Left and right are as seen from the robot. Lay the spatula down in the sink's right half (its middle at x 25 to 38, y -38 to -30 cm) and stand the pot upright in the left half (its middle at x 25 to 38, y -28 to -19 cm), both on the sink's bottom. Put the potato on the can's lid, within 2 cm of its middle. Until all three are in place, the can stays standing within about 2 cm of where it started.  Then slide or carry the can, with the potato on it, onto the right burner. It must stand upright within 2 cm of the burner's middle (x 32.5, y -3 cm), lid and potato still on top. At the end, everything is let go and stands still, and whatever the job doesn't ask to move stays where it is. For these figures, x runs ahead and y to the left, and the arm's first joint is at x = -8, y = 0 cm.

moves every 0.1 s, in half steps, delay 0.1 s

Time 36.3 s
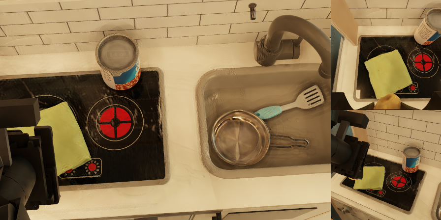C573 R456684280497581558600499507042

hold
R506496513504500500490
R512494523508500502490
R525486549517500503490
R532478572527498502490
R527474581531496502490
R525472591536494502490
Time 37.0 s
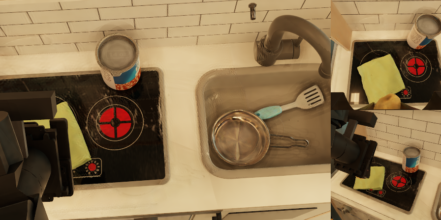C573 R463682285498577563600499505042

R525472596536494502490
R531472602536494502490
R524478586531494502490
R524478586531494502490
R525478589533492503490
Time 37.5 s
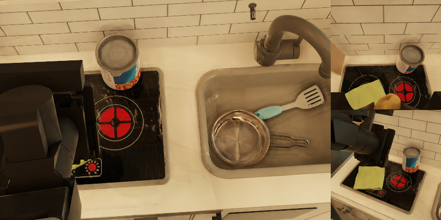C573 R469678299497566575600499506042

R534476596534494501490
R525480577530494501490
R525480577530494501490
R528482579530494501490
R531486578527496502490
